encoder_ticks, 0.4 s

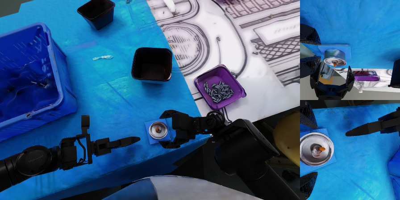R joints 13 -23 34 -121 29 29 62, 218 41 42, 0 71 -71, 100 0 0, 92. L joints 29 70 -30 -113 106 18 -19, 170 132 51, 27 -84 -47, 14 -45 88, 24. Camera 145 40 649, 32 7 -94, 5 -100 -6
2194,1781,2434,669,2381,2375,2748,92,2383,2850,1702,761,3251,2248,1835,24

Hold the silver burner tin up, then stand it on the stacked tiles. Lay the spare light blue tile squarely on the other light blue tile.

2209,1758,2410,615,2373,2398,2776,92,2383,2850,1702,761,3251,2248,1835,25
